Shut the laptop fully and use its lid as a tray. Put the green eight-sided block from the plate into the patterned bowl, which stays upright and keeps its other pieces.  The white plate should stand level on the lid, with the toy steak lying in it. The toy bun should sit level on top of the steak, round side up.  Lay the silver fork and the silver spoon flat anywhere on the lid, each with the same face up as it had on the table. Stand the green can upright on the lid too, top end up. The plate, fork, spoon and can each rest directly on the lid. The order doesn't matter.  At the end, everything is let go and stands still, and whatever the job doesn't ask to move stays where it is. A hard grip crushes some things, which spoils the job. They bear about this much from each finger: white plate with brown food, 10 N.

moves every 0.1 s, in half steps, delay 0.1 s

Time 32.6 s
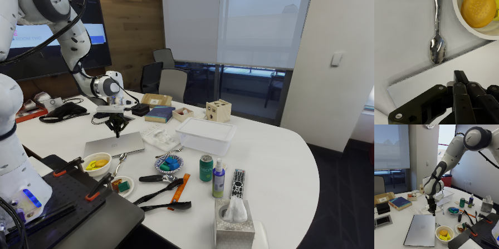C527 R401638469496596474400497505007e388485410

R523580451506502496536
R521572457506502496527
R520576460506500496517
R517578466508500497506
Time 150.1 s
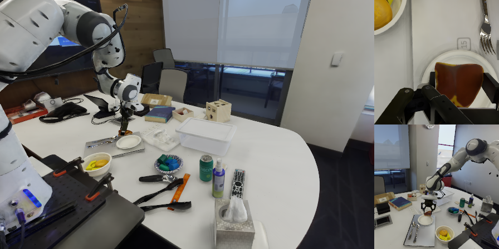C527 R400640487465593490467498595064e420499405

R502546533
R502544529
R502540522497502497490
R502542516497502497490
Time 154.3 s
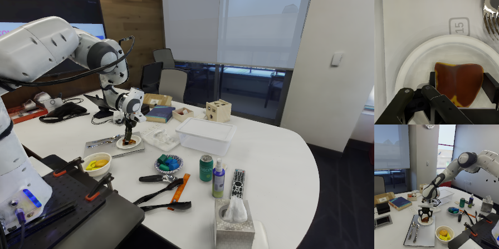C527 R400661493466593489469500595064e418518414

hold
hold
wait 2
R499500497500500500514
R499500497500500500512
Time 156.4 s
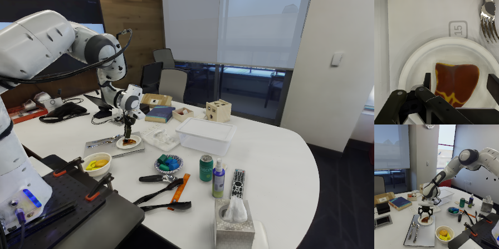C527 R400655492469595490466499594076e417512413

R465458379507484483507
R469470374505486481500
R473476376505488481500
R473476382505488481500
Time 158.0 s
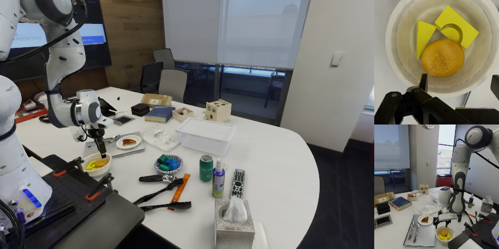C527 R385651446497600499441499581084e390484409

R495486479
R497486480501502496500
R498486478
R494488476501502496500
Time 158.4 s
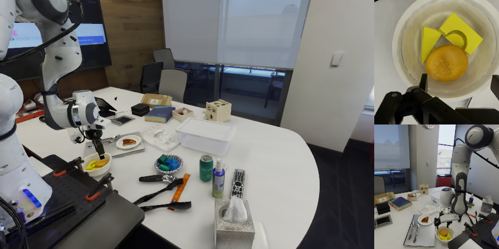C527 R384650443498600500440499580084e387483409

R493488480
R495488485
R497486490
R500486494
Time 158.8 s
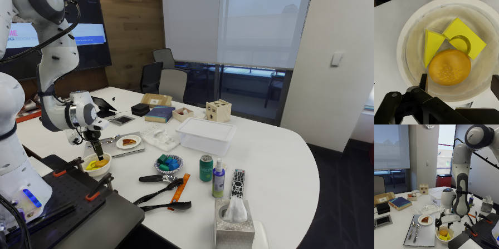C527 R383650441499600500439500579084e384483409

R500488496
R500492496
R499496497
hold
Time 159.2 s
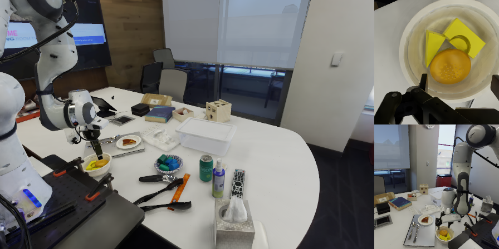C527 R384649441500600501441499580084e384482408

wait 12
R503524499
R504542500
R504542501
R502548505
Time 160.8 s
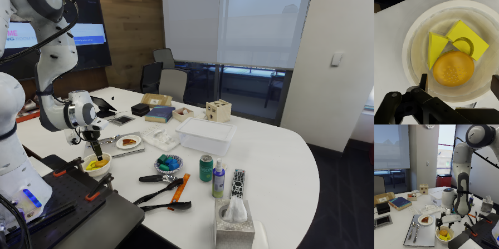C527 R384650439500600499441500580084e384482408

R500548511
R499546513
R499538513
R499534513
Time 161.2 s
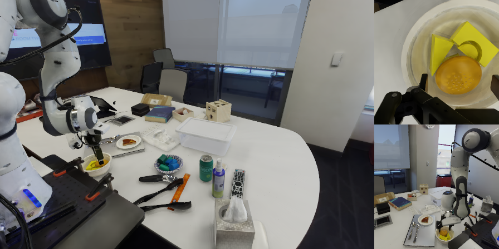C527 R384656439500600498440502580084e383487412

R499530513
R499528513
R499526513506502500500
R499526513506502500500
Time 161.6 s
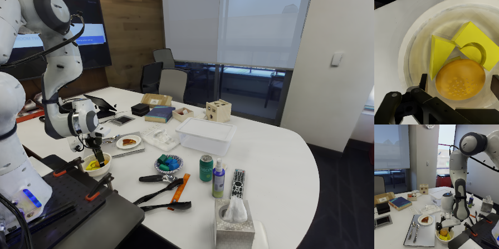C527 R384659439500600498440502580084e383491414

R498526512506502500500
R498520512506502500500
R499516513506502500500
R499512513506504500500
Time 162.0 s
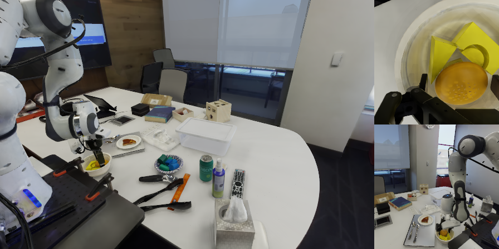C527 R384662439500600498439502579084e382493416

R499508513506504500500
R499506513506504500500
R500506511506504500500
R499506508
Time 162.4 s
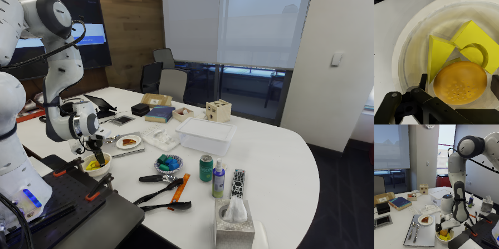C527 R384662439500600499440501580084e382494416

R500506504
hold
hold
hold
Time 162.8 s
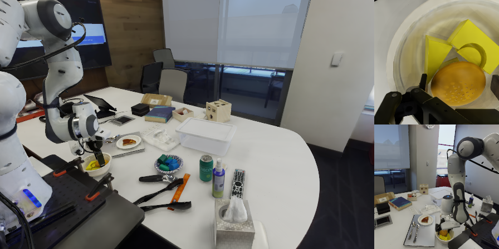C527 R384663440500600501441500581084e381495417

hold
hold
hold
hold
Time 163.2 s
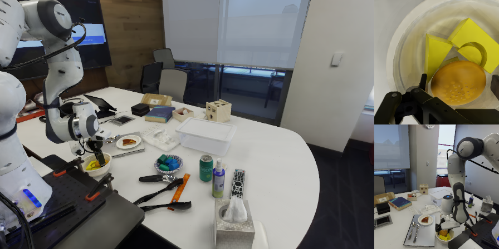C527 R384663440500600501441500580084e381496417

R499498497498500499460
R499498497498500499460
R499498497498500499460
R499498497498500499460
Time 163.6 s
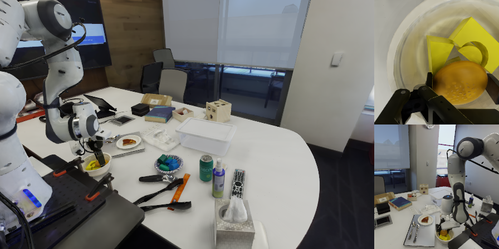C527 R384663440500600501441500580070e381496417

R499498497498500499460
R499498497498500499460
R499498497498500499460
hold
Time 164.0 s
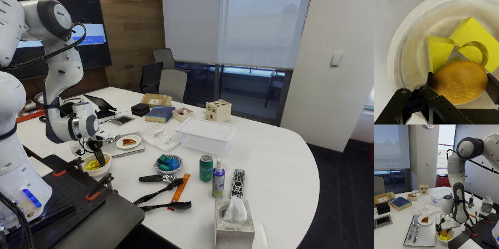C527 R384663440500600501441500580069e381495417

hold
hold
hold
hold
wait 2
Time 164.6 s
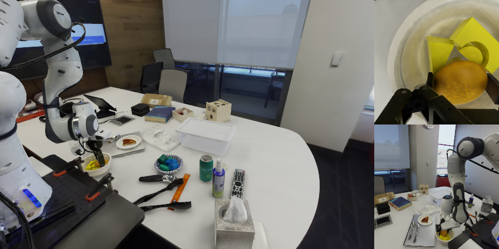C527 R384663440501600500440500580069e381495417

hold
R502472501
R502444501
R502400505
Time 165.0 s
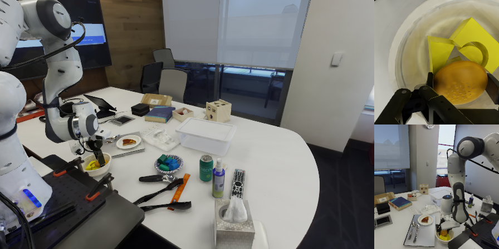C527 R384662440501600500440501580069e381494416

R502366507
R510380530504500501490
R520406548504498500490
R530438565506498496490
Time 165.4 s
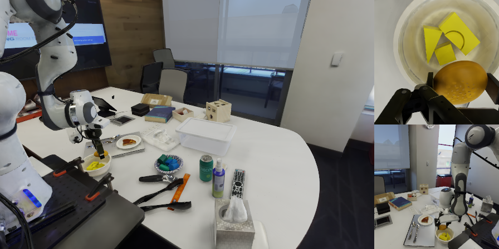C527 R385648445502600500441501580069e382482408

R522468549
R524490561505500498490
R527502573506500496490
R534506588507500494490
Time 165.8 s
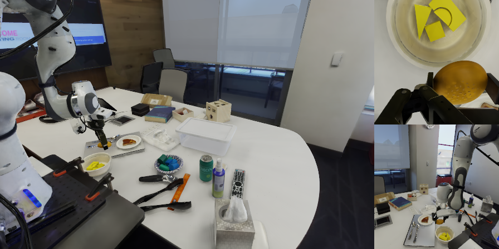C527 R389641453505600503441501580069e383477404

R531510574506498496490
R533516580504498495490
R536520585505498493490
R540520595505498493490
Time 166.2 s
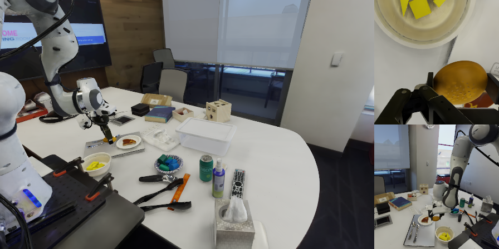C527 R392640463507600505441500581069e383479405

R533520580505498493490
R535524582505498493490
R535528587507498492490
R537530592507498492490
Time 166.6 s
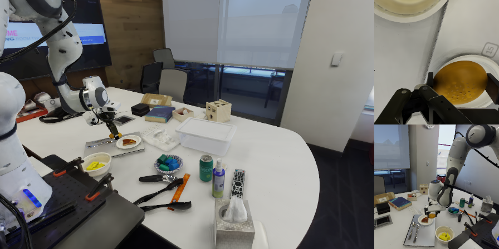C527 R397640474510599508441500581069e383482408

R538540594506498490490
R538550594506498490490
R528546571505498491490
R524558561504498495490
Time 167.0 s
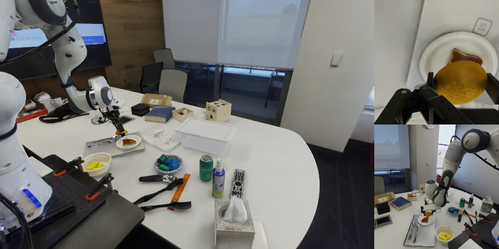C527 R401642486514598511441500580069e382488413

R522564549
R520560542
R519560533
R518556526
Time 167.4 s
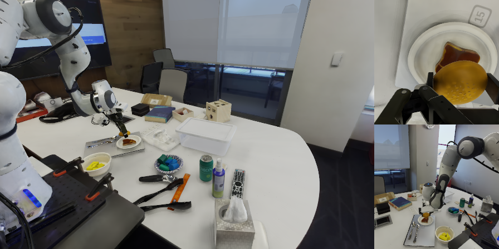C527 R402648491515598512441500580069e382495417

R515552521
R514546518
R513542516
R514534514
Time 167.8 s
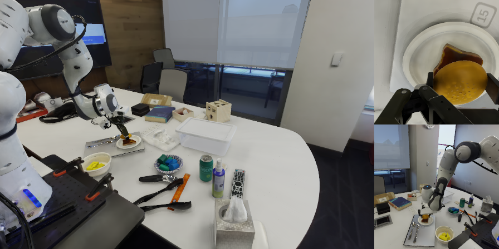C527 R403653493516598511441501580069e382500419

R512532513
R512532513
R512534513
R512532513
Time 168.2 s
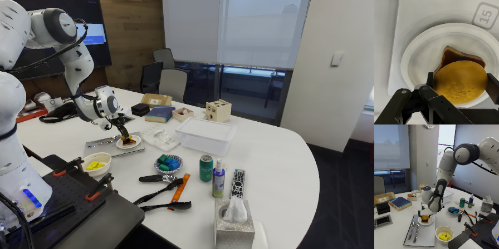C527 R403656493516598510441501580069e382502420

R512528513
R510522513
R510518513
R510516513
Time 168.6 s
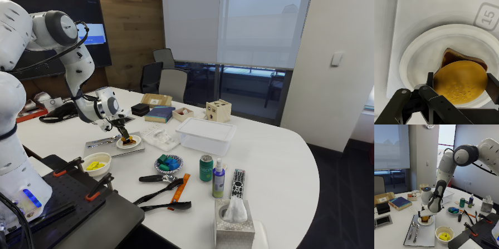C527 R403658493516598510441502580069e382504421

R508514512
R507512509
R502508505
hold
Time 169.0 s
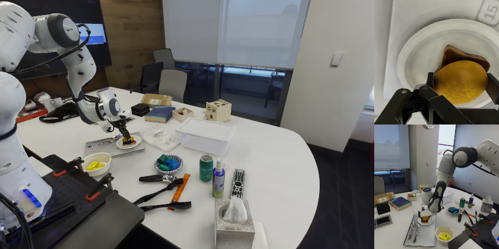C527 R405659494516598512440500580069e383506421

hold
R498496499
R498496499
R497496497
R497496497
R497496497
R497496497
R497496497
R497496497
R497496497
R497496497
R497496497
R497496497
R497498497
R500498496
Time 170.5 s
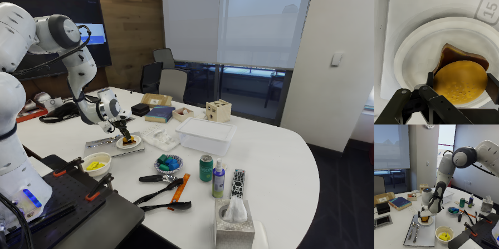C527 R405660495516598513440499580069e383506422

R500500494
R500500496
hold
hold
hold
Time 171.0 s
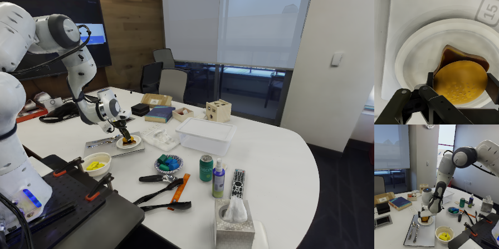C527 R404660495516598512440499580069e383506422

hold
R500500500498500499517
R500500500498500499517
R501500498498500499517
R503500499498500499511
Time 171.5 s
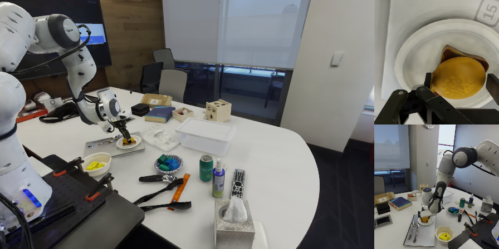C527 R404659495516598513440499580079e383506421

hold
hold
hold
hold
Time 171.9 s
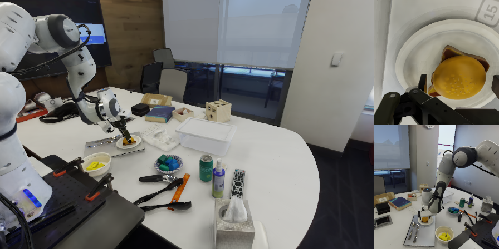C527 R404659494516598512440500580086e383506421

hold
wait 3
R501474503
R501446503
R512406492
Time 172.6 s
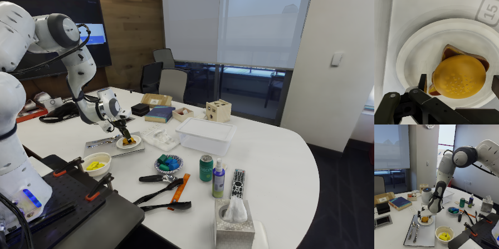C527 R405658495516598512440500580086e383504421

R523376479
R542384458499498502500
R559404441497496503500
R569428432497494503500
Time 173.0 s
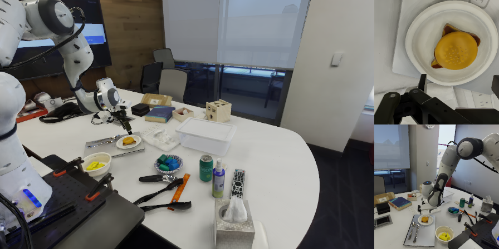C527 R409643495517598512439500579086e384494416

R550458444499494504500
R549474446498492506500
R551484447498488506500
R562486445498486506500
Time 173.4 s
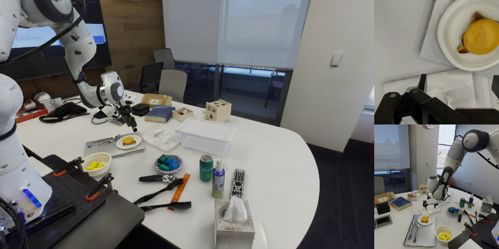C527 R419636487515598510437502578086e391486410

R551488458499488504500
R555488457500488504500
R555492457501488503500
R564494452501488503500
